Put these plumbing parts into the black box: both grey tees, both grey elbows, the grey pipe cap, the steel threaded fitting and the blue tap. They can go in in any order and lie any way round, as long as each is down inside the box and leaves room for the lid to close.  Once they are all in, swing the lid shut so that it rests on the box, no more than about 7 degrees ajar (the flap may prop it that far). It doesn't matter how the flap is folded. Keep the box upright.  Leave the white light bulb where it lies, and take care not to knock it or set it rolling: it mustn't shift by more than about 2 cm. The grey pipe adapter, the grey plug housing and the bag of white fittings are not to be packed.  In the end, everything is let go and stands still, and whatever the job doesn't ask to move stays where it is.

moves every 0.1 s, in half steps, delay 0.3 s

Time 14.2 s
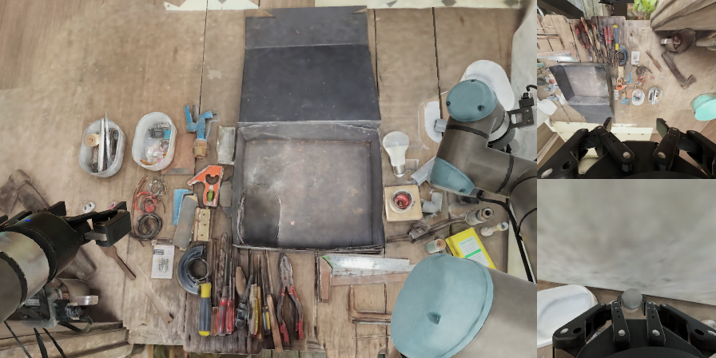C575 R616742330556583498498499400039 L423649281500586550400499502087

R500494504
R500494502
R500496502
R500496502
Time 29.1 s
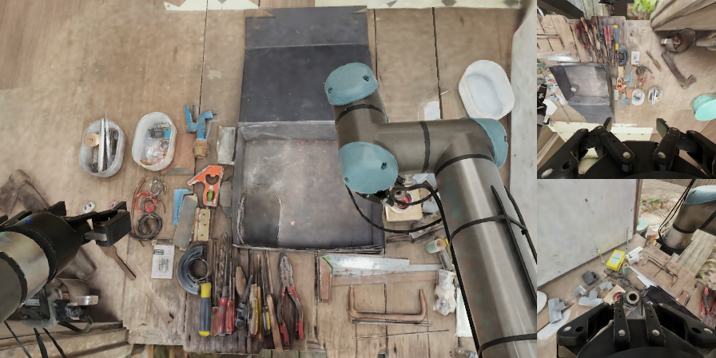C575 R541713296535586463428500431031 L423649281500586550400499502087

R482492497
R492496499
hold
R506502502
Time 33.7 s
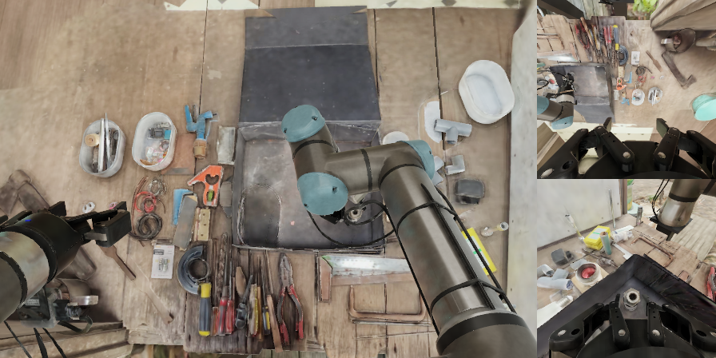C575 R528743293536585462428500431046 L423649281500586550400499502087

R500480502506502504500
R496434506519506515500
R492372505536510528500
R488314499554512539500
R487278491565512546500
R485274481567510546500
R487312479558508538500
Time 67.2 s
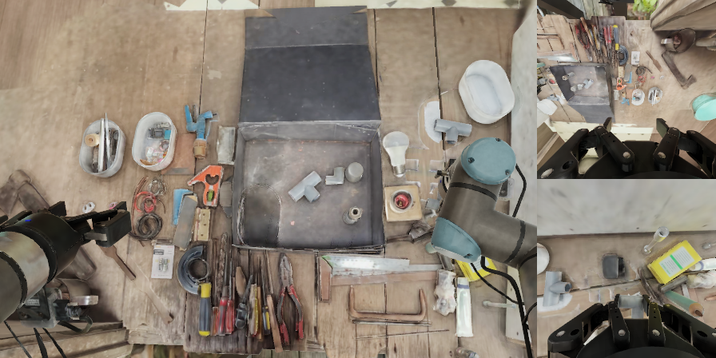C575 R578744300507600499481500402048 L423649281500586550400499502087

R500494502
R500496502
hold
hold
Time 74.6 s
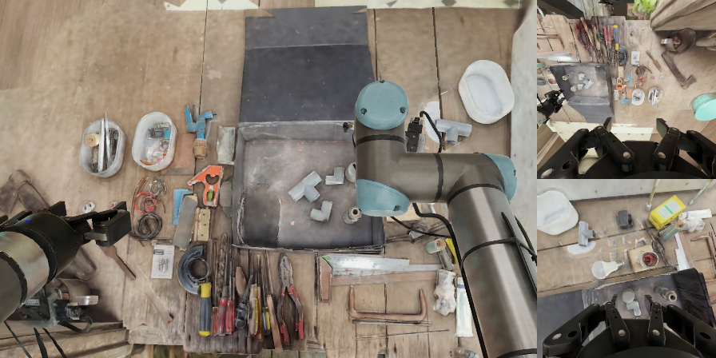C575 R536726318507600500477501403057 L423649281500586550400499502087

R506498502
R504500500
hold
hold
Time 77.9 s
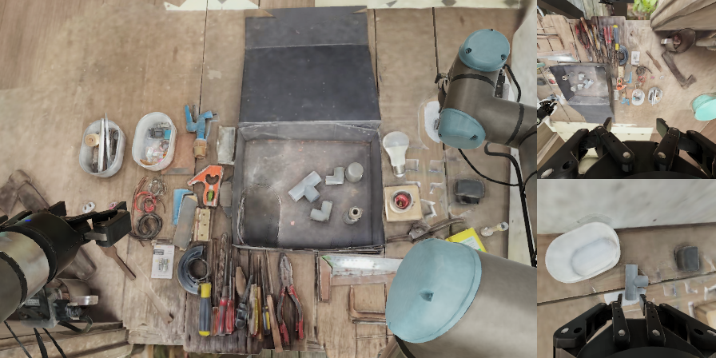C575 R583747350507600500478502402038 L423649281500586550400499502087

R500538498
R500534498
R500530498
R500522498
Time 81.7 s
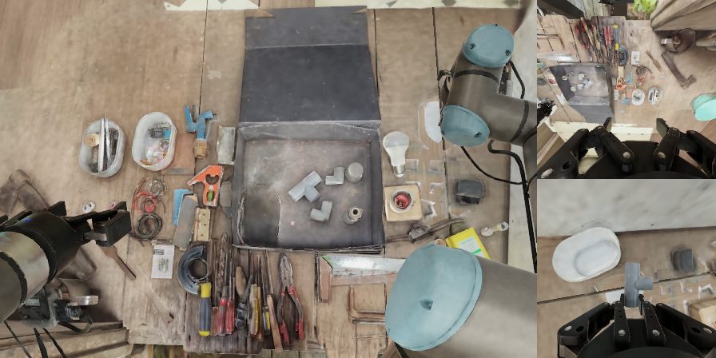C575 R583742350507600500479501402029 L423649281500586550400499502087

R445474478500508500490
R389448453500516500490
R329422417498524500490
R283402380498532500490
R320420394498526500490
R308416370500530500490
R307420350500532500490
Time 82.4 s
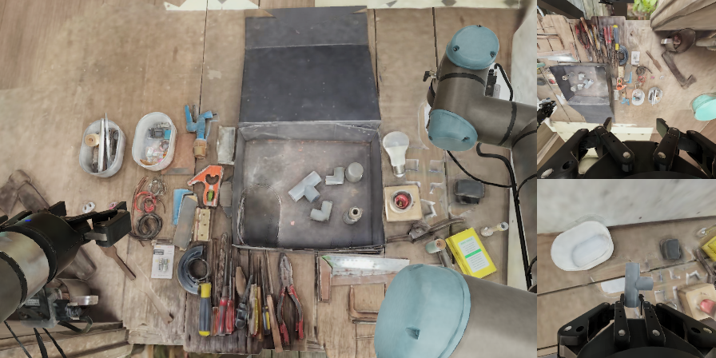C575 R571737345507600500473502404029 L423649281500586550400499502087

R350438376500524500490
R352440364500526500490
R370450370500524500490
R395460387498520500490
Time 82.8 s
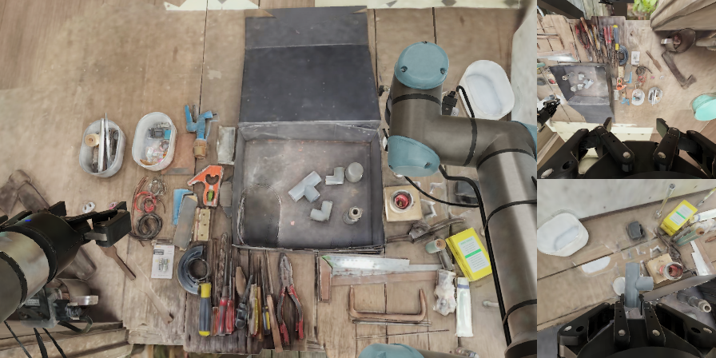C575 R548726330507600499461501408029 L423649281500586550400499502087

R425474417498514500490
R455486447498508500490
R476494470
R489498485
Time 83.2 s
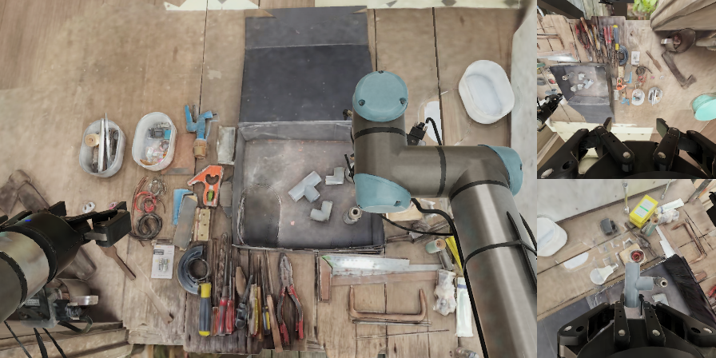C575 R530719314507600498452501413029 L423649281500586550400499502087

R495500492
R496502496
R498502496
R498502498
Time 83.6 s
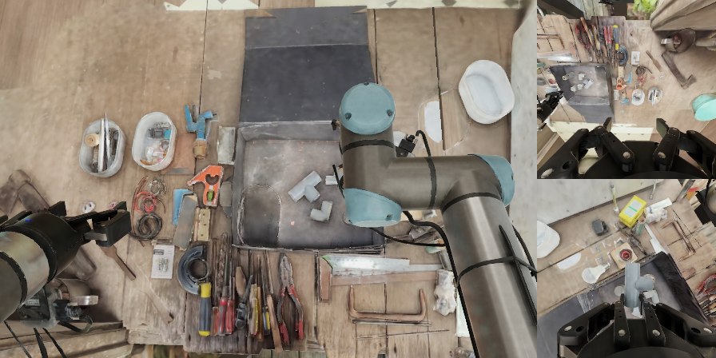C575 R528718311507600498450501413029 L423649281500586550400499502087

R498502498
R498502498
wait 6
R488512499500502500490
R454536501500506500490
R406570498500514500490
R354606493502520500490
R311638478502526500490
R284658460502530500490
R328626463500524500490
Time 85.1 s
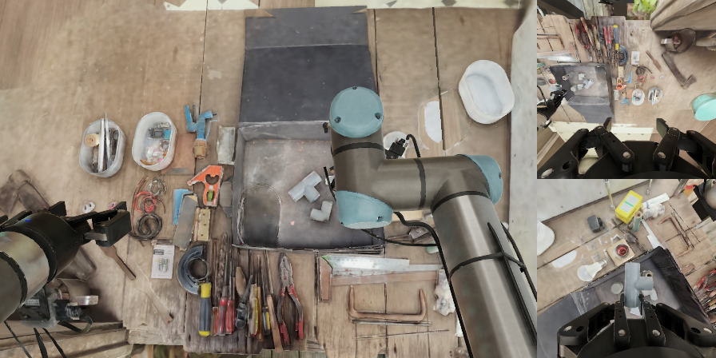C575 R520723310507600497447501415029 L423649281500586550400499502087

R333626451500522500490
R353612447500520500490
R379594450500516500490
R414568463500512500490
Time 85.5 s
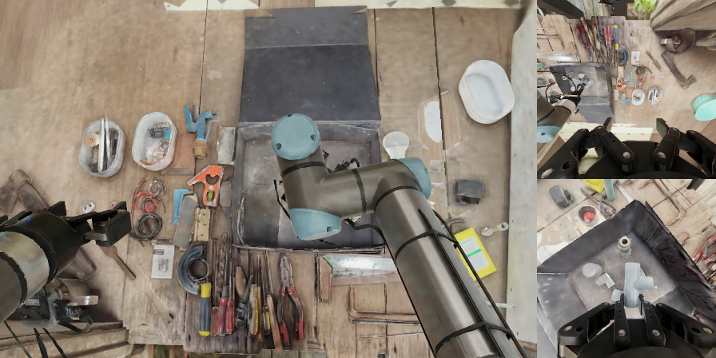C575 R500738307506600497439501421029 L423649281500586550400499502087

R447542477500508500490
R469536476
R473534480
R485528487
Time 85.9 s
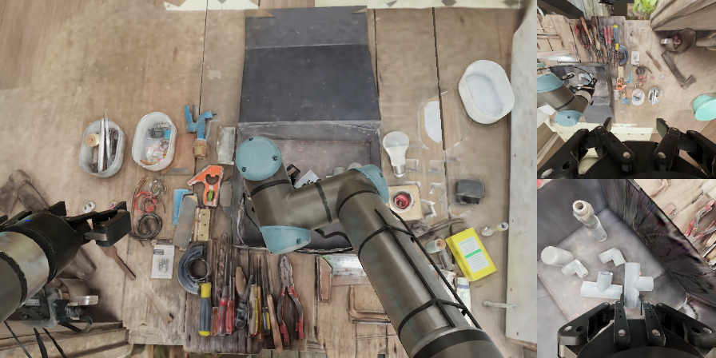C575 R486747303506600498434502425029 L423649281500586550400499502087

R490512495
R496506500
hold
hold
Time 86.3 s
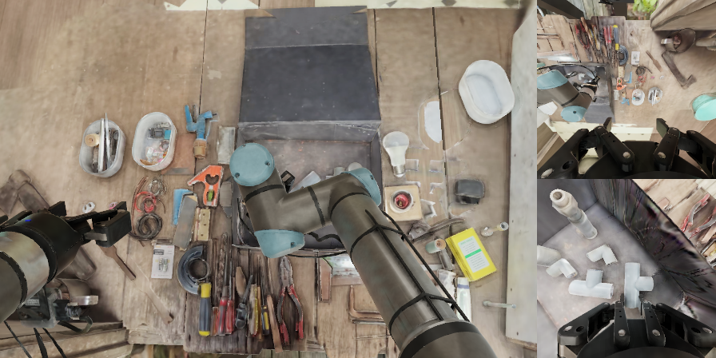C575 R482751300506600496432501426029 L423649281500586550400499502087

hold
hold
R500498502500500500514
R500494500500500500509
R498482502500500500509
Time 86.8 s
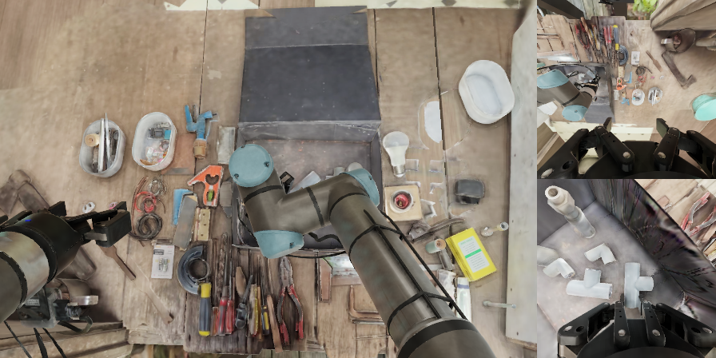C575 R482752300506600496432501426029 L423649281500586550400499502087

R498472502500500500509
R498460502
R498462502
R498472500
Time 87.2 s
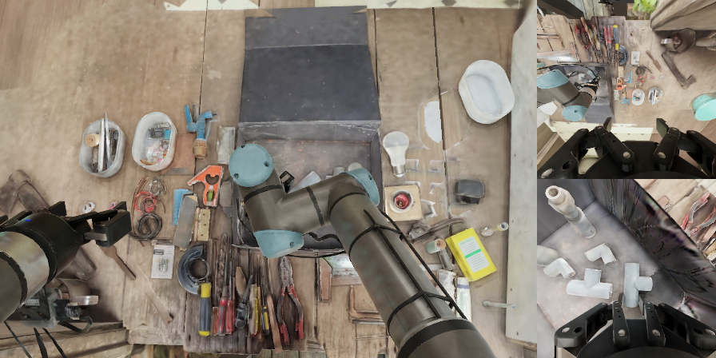C575 R482751300506600496432501426038 L423649281500586550400499502087

R498480500
R498488500
R498492500
R500494500
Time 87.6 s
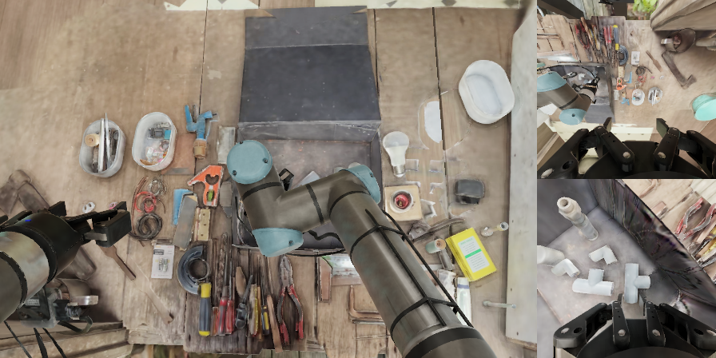C575 R482747300506600496432501426038 L423649281500586550400499502087

R500496500
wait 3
R492482507500506502500
R472440526502522506500
R447384547501544510500
R428334558501562514500
R420308557499568516500
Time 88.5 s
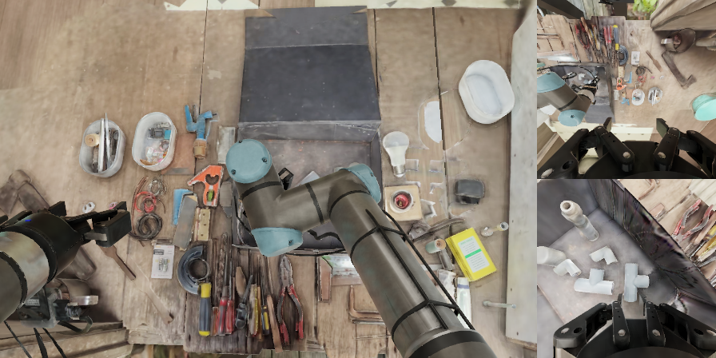C575 R481746301506600496432501427038 L423649281500586550400499502087

R431326546497560514500
R452372529497544510500
R471420516498526506500
R484458507500514504500
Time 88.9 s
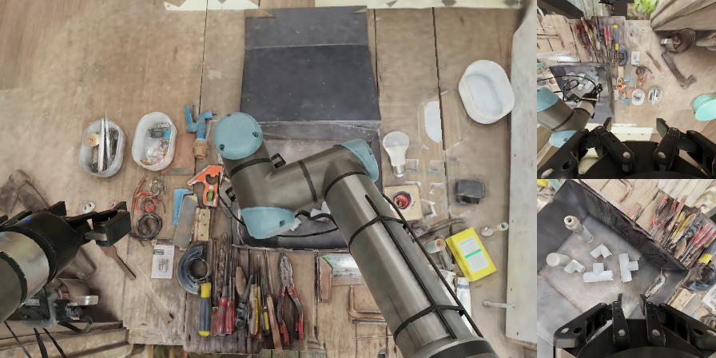C575 R474729307500600496418497443038 L423649281500586550400499502087

R492480503500508502500
R496490502
R498496500
hold
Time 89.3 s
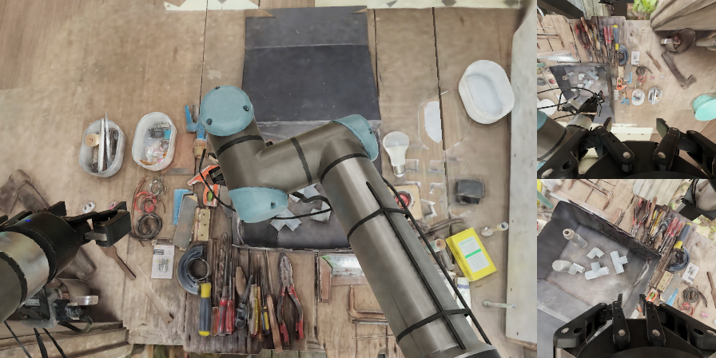C575 R469717310496600495410494456038 L423649281500586550400499502087

hold
hold
R489504509500504500500
R464516536502514502500
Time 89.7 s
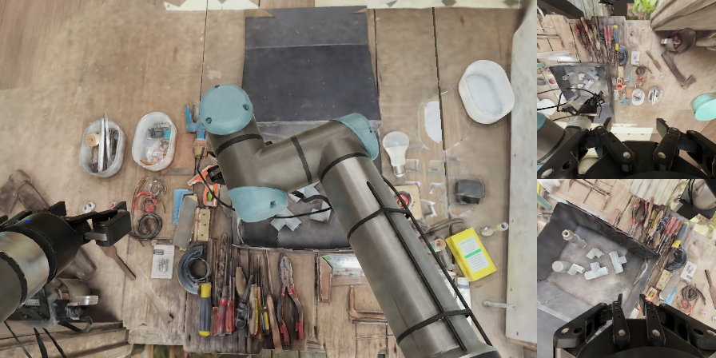C575 R469716310495600495410494457038 L423649281500586550400499502087

R427536574502528506500
R387562609501544510500
R353586635501558514500
R332608646499566516500
R327620639499568516500
R340618620497562516500
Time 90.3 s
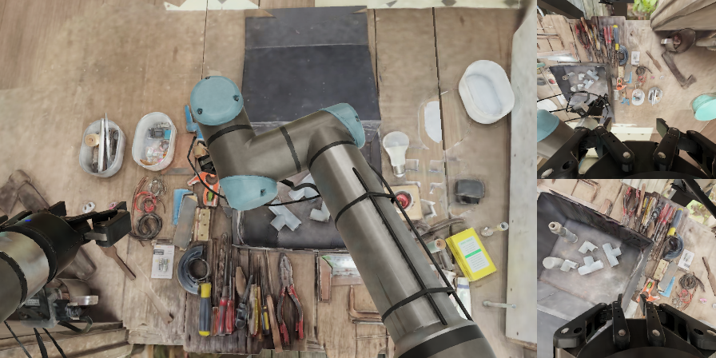C575 R460721319492600497405491469038 L423649281500586550400499502087

R374600590497550512500
R414570559497534510500
R450544533498520506500
R473526516498510504500
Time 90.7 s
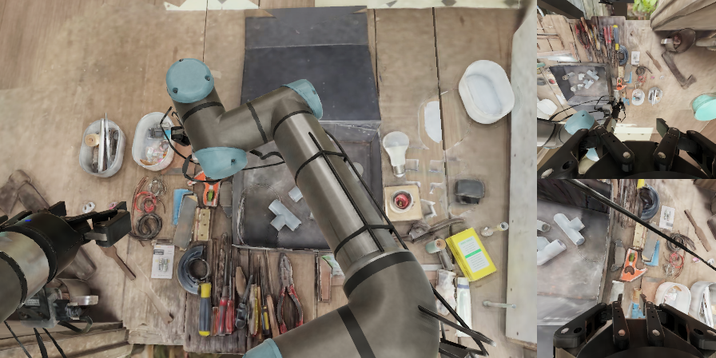C575 R440734335485599499401485496038 L423649281500586550400499502087

R488514507
R494508504
R498506502
R498504502
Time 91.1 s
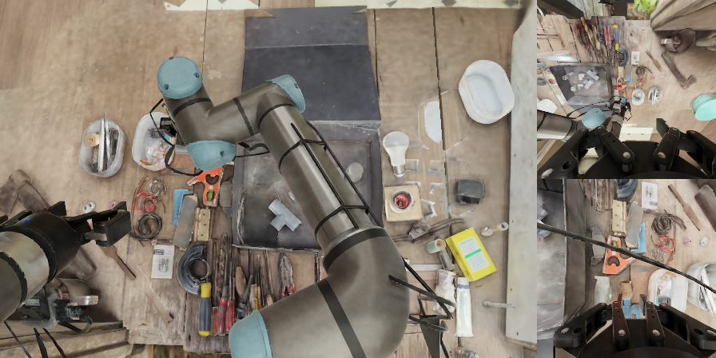C575 R434739339483598500402483504038 L423649281500586550400499502087

R500504500
R500504500
R500504500
R500506500
R500506500
R500504500
R500504500
R500504500
R500504500
R508510506
R517516513
R519516515
R515524515
R507534510
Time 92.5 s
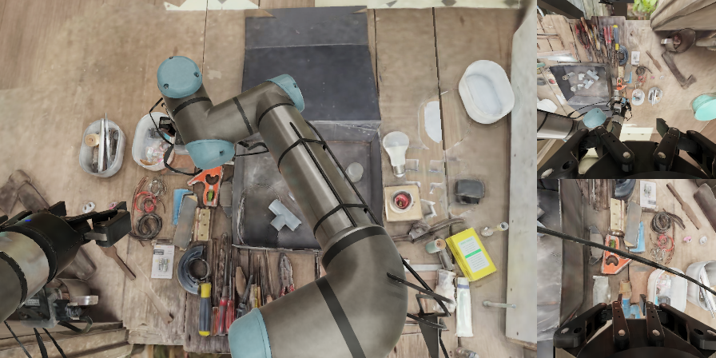C575 R434739340482598500402482505038 L423649281500586550400499502087

R502542506
R498546502
R496550502
R494550500
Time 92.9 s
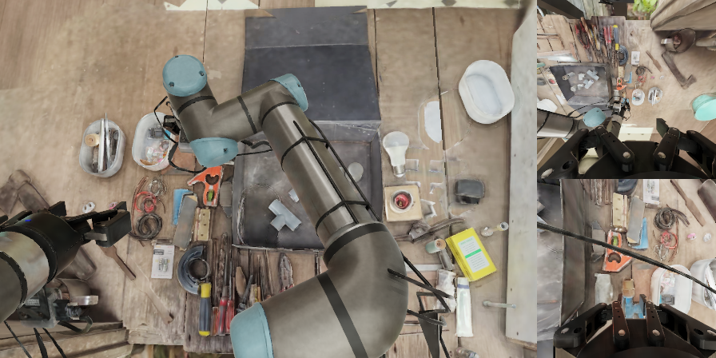C575 R435742341482598500402482505038 L423649281500586550400499502087

R492550499
R492552499
R494544500
R494536500
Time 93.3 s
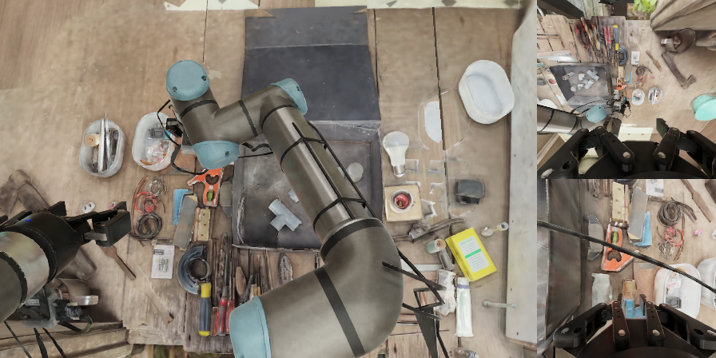C575 R435747342482598500402482505038 L423649281500586550400499502087

R496526498
R498518498
R500512498500500498478
R500508498500500498478
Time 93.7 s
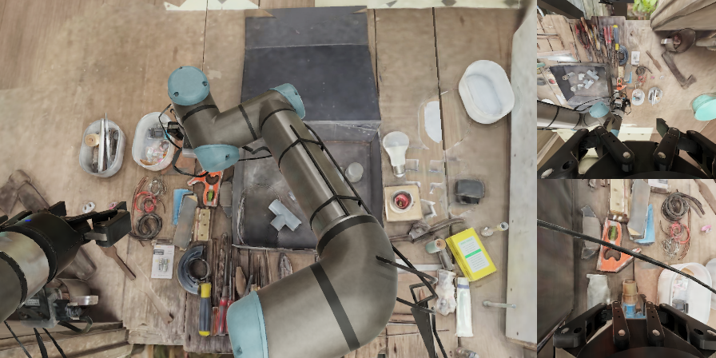C575 R434752342482598500402482505038 L423649281500586550400499502087

R500506498500500498478
R500504500
R500504500500500500484
R500504500500500500484
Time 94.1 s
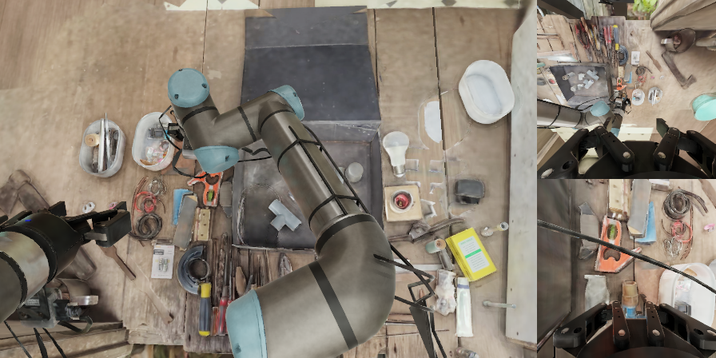C575 R433753342482598500402482505035 L423649281500586550400499502087

R502504500500500500484
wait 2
R502504498
R502504498
R502492498
R502480498
R502468498
R502456498
R500446502
R500444502
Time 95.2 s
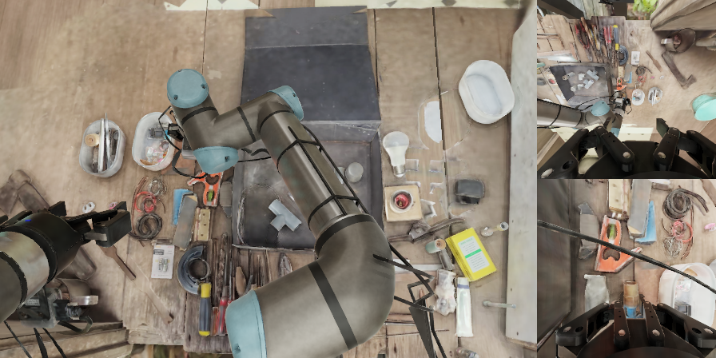C575 R433753341483599500402483505032 L423649281500586550400499502087

R500444502
R500444502
R500452502
R500452502
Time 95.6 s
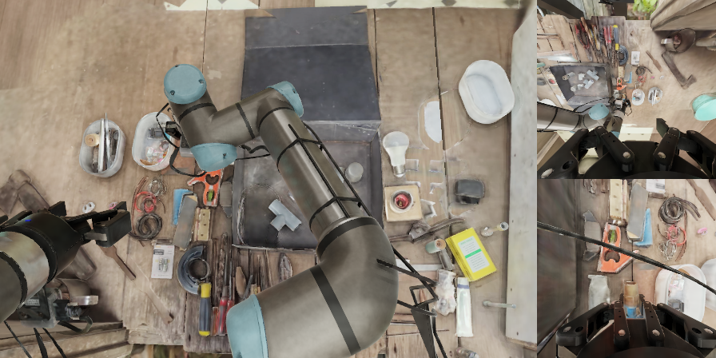C575 R433748341483599500402483505032 L423649281500586550400499502087

R500452502
R500448502
R500446502
R500444502
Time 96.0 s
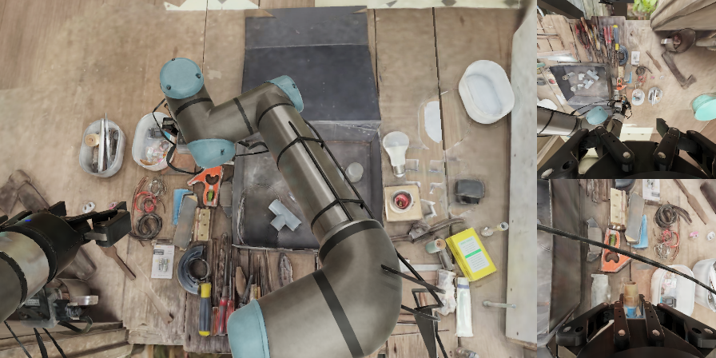C575 R433743341483599500402483505032 L423649281500586550400499502087

R500446502
R500458502
R500468502
R500480502
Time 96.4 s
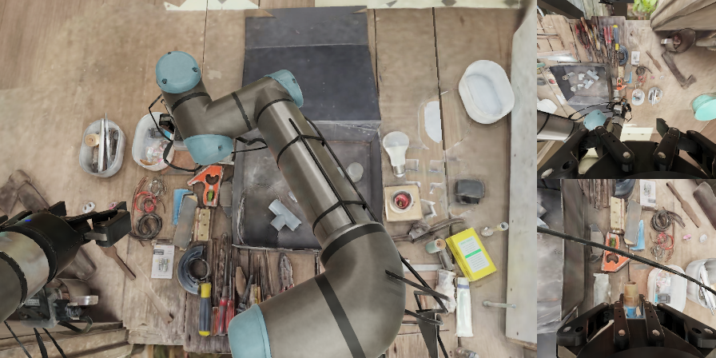C575 R433738341483599500402483505032 L423649281500586550400499502087

R500486502
R500490502
R500490502
R500492502
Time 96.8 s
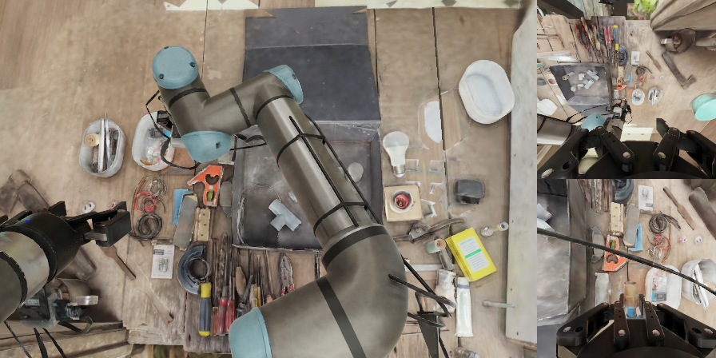C575 R433734341483599500402483505032 L423649281500586550400499502087

R500492502
R500494502
R500494502
R500496502
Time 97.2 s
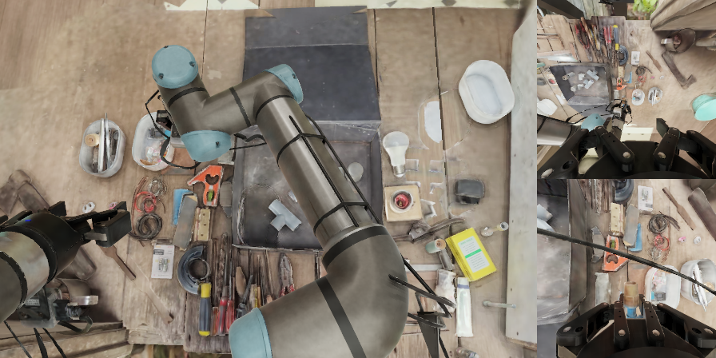C575 R433734341483599500402483505032 L423649281500586550400499502087

R500496500
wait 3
R510496495
R535484480500502500490
R573470457500506500490
R615454427500510500490
R649446395500512500490
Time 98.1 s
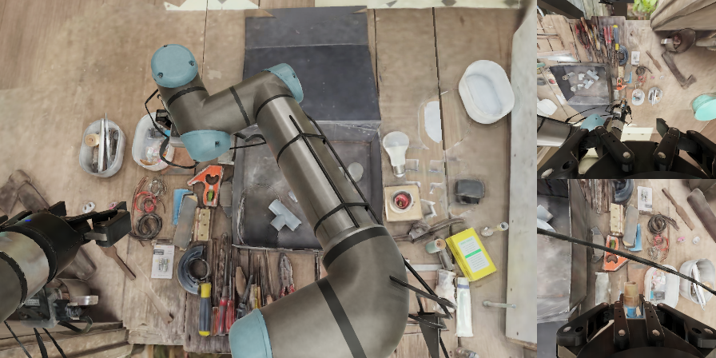C575 R434733341483599500402483505032 L423649281500586550400499502087

R671448365500514500490
R678456343500514500490
R671470332500514500490
R650482343500514500490
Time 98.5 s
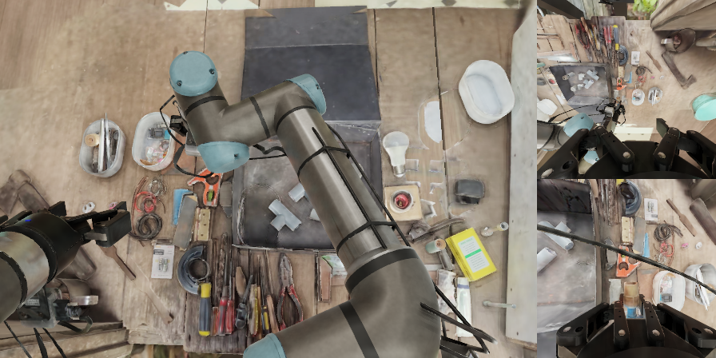C575 R446728334483599501402483508032 L423649281500586550400499502087

R614492373500510500490
R576498413500508500490
R543502447
R522502471
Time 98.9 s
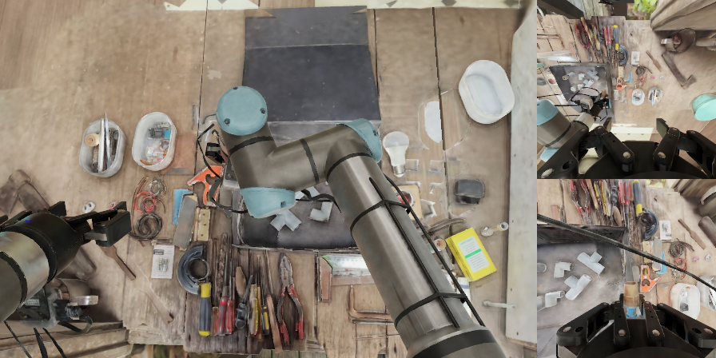C575 R466723315483599502402483514032 L423649281500586550400499502087

R511502487
R504502494
hold
hold
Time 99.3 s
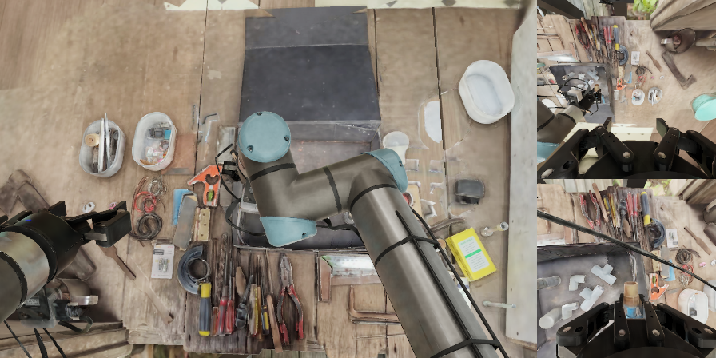C575 R473722307483599502403483516032 L423649281500586550400499502087

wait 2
R504518506500504500490
R509560517500516500490
R520614529500534500490
R530662534500548500490
R536678530500554500490
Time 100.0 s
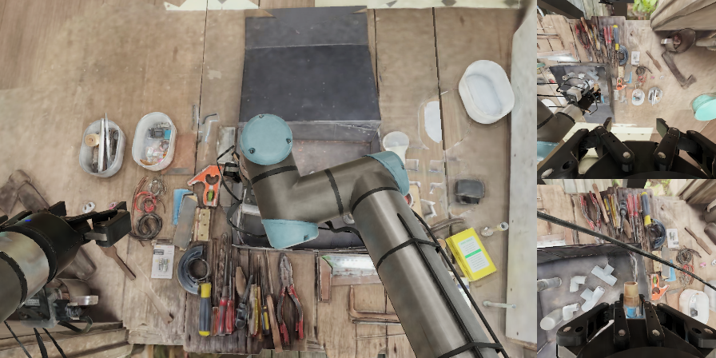C575 R473723306483599502403483517032 L423649281500586550400499502087

R533658522500548500490
R525614512500534500490
R516570505500522500490
R508538503500512500490
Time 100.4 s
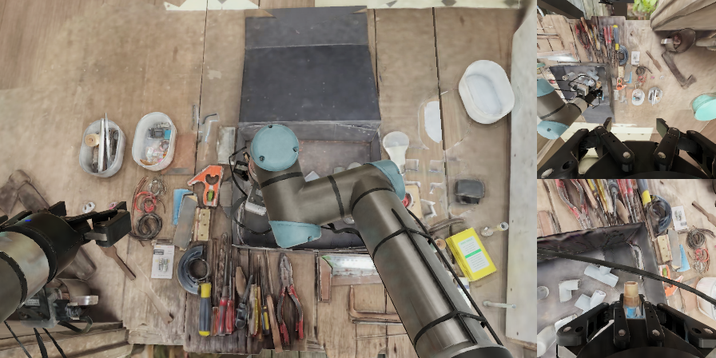C575 R476739310484598505407483533032 L423649281500586550400499502087

R504518500
R502510500
R502506500
hold
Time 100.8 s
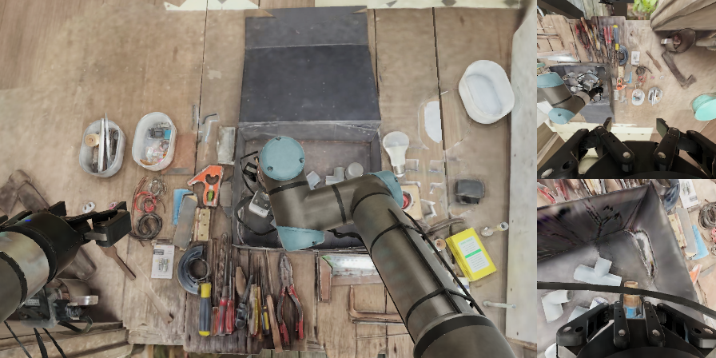C575 R479750311484598508412483544032 L423649281500586550400499502087

hold
hold
R500500500498500500514
R500498500498500500512
R502484498500498500516
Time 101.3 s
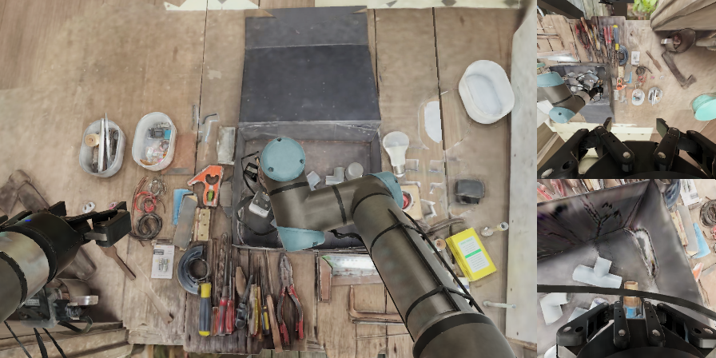C575 R479751311484598508412483545032 L423649281500586550400499502087

R502472498500498500516
R504460498500498500509
R504452498
R504456498
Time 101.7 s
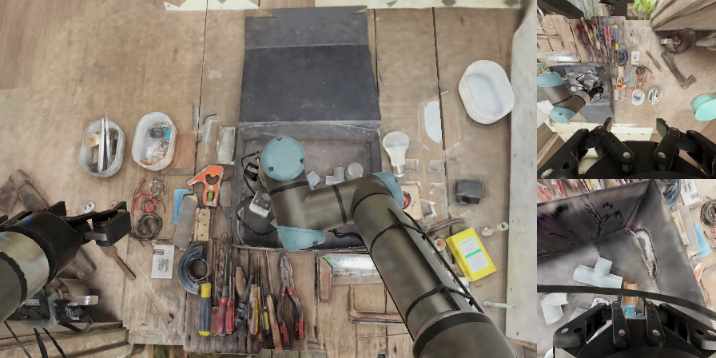C575 R479751311485599507412483545041 L423649281500586550400499502087

R504456498500500500540
R506454498500500500540
R506452498500500500540
R506448498502500502539
